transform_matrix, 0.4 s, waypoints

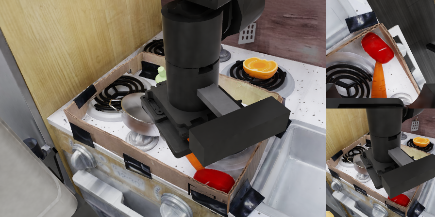R 235 6 40, 1 0 -100, -86 52 -1, 47. Camera -20 -160 340, 61 45 -65, 55 -83 -7
matrix: -0.517 -0.856 0.010 0.235 -0.856 0.517 -0.002 0.006 -0.003 -0.010 -1.000 0.040; gripper: 0.047

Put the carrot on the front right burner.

matrix: -0.510 -0.860 -0.002 0.235 -0.860 0.510 -0.006 0.003 0.006 -0.001 -1.000 0.035; gripper: 0.046
